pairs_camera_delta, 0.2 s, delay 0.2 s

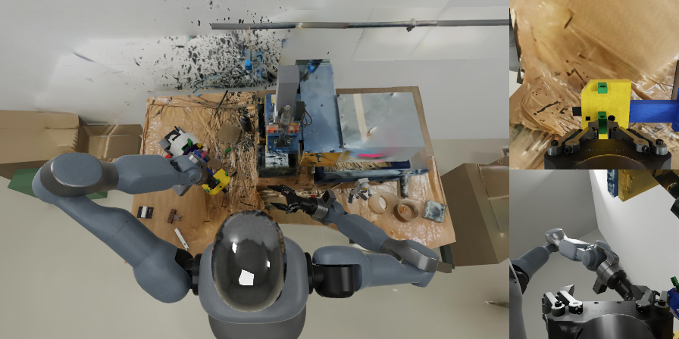R 59 94 1061, -88 -27 -38, -11 -67 73, 81. L -158 54 1213, 23 17 96, -68 -67 28, 12. Camera 1283, -1 -36 -93

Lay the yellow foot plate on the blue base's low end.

R: position x=+0 y=+0 z=+0 grip=+1 | L: position x=-2 y=+0 z=+5 rotation rx=+0.2 ry=-0.3 rz=+0.1 grip=-12
